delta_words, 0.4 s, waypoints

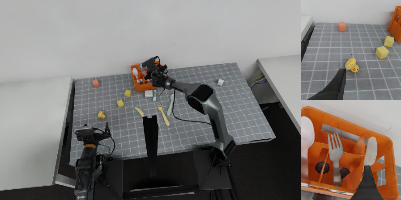R 8 790 715, -8 59 80, 87 -35 34, 41. L -281 784 347, -6 38 92, 100 -3 7, 100. Camera 970, -2 85 53, 100 2 0

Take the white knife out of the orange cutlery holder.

R left 17 down 34 away 49 tipaway 1 close 1
